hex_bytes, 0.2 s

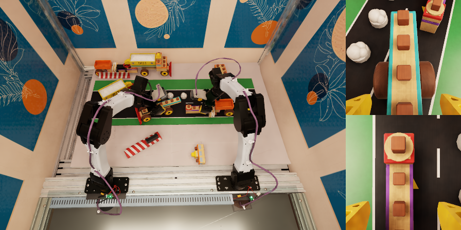R 150 884 573, -46 89 1, -2 -2 100, 66. L -64 866 567, 66 71 23, 34 0 -94, 65. Camera 943, 0 87 50, 100 0 0

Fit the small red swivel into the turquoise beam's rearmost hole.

8087FD81F8008008004B17F48008368008008004BE
